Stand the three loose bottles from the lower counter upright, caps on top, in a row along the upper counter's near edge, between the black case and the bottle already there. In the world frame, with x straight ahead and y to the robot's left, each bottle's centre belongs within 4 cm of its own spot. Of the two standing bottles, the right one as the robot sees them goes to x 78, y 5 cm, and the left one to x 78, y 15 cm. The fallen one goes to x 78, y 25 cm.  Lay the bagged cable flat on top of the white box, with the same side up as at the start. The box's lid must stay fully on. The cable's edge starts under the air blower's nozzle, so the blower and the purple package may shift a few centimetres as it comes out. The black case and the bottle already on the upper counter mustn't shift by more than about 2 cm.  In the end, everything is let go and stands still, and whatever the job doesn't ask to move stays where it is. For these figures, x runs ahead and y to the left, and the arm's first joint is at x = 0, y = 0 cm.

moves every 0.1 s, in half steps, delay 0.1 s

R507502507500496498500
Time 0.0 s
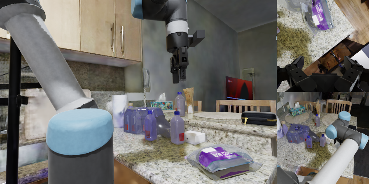C498 R536489376501600502498502400085

R527506531501488494500
R554512569501476488500
R572522611502464484500
R576534647502456480500
R567546678504450477500
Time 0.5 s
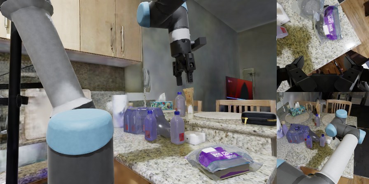C498 R547492390509600504514503401085

R549554700505448475500
R526562710507448475500
R501566703508452477500
R483564679506458481500
R474554639504468485500
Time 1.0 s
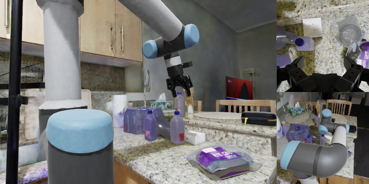C498 R555503431523596515549502413085

R479538587503480492500
R488520537502490496500
R495506509
hold
R498504500
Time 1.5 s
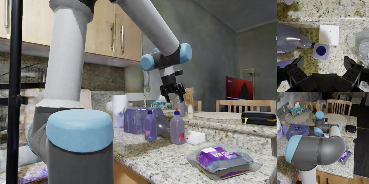C498 R552510451528594522562500422085

R498504498
R498504498
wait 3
R509530511
R523584530
R528608535
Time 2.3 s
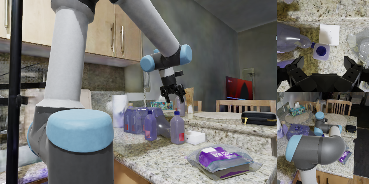C498 R552513452527594522562500422085

R516572520
R504524504
hold
hold
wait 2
R500500500500500500460
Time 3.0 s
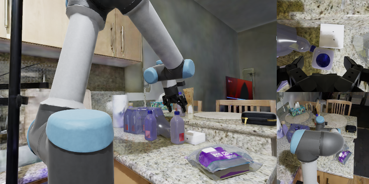C498 R555524455527594522562500422085

R500500500500500500460
R500500500500500500460
R500498500500500500460
R500498500500500500460
R502498500500500500460
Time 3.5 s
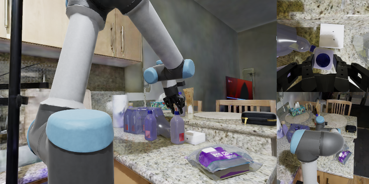C498 R555524455527594521562500422034

R502498500500500500472
R500498500500500500472
R500500502500500500472
hold
R502482502
R502438504
R502382504
